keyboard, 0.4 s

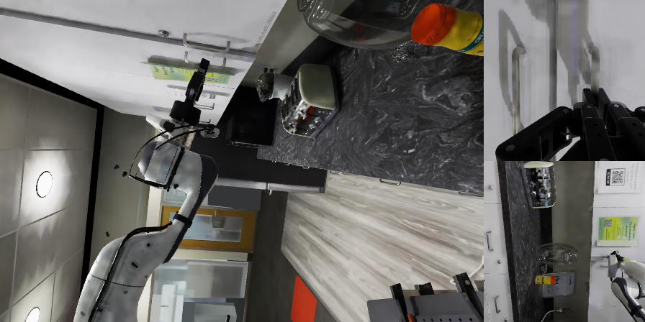R -432 -17 597, 63 27 73, -76 0 65, 9. Camera 569, -81 15 57, 19 98 0

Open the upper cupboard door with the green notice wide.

> a41 s34 i2 e2 l2 x9
